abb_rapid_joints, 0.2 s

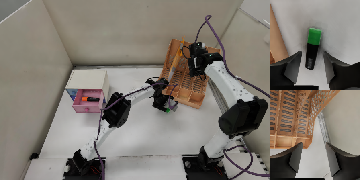R joints 9 98 101 -54 38 0, 416 -344 263, 58 -53 -61, -26 -84 48, 54. L joints -48 145 127 -51 26 79, 348 -148 25, -11 -54 -83, -76 59 -28, 54. Camera -124 53 795, 62 -2 -78, -3 -100 0
T_ROB_R: MoveAbsJ [8.7,98.3,100.9,-53.8,38.1,0.4], vmax, fine, tool0;
T_ROB_R: g_MoveTo 54.3;
T_ROB_L: MoveAbsJ [-48.2,144.6,127.4,-51.1,26.4,78.7], vmax, fine, tool0;
T_ROB_L: g_MoveTo 53.9;

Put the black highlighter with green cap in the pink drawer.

T_ROB_R: g_MoveTo 54.6;
T_ROB_L: MoveAbsJ [-48.2,144.4,125.8,-49.1,25.4,78.8], vmax, fine, tool0;
T_ROB_L: g_MoveTo 53.6;
